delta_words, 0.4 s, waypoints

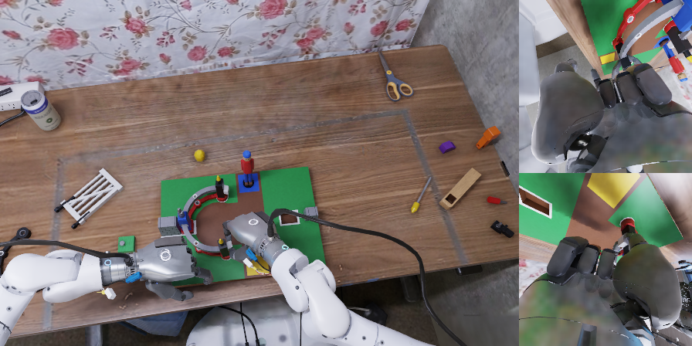R -70 960 290, -22 98 -3, 13 0 -99, 10, tips -61 -157 221, -63 -181 226, -24 -140 128, -9 -151 127, 10 -155 115. L -138 926 187, 26 96 -8, 76 -16 63, 32, tips -68 152 208, -67 193 209, -31 151 116, -11 156 108, 6 158 101. Camera 1037, 0 89 45, 100 0 0

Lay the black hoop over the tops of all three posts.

R left 1 near 1 tipaway 0 open 22t494511504i499497501 L right 0 open 1t500500500i500500500r500500500l500500500
